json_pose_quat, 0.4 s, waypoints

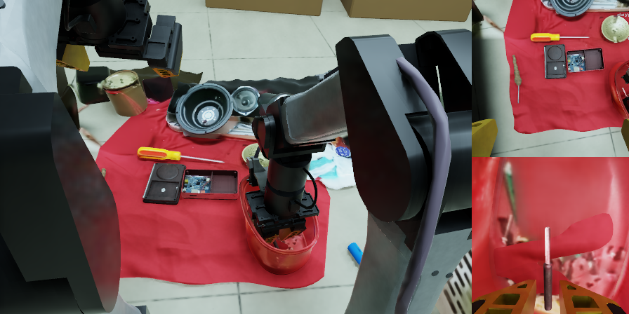R 267 -43 26, 4 2 -100, 34 -94 0, 15. L 276 174 326, 50 1 -87, -1 -100 -2, 94. Camera -142 7 551, 75 4 -66, 8 -100 3
{"right": {"position": [0.267, -0.043, 0.026], "rotation": [0.006, -0.985, -0.173, -0.021], "gripper": 0.015}, "left": {"position": [0.276, 0.174, 0.326], "rotation": [0.008, -0.966, 0.007, -0.257], "gripper": 0.094}}

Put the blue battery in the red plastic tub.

{"right": {"position": [0.273, -0.051, 0.118], "rotation": [0.007, -0.984, -0.175, -0.028], "gripper": 0.014}, "left": {"position": [0.277, 0.174, 0.327]}}
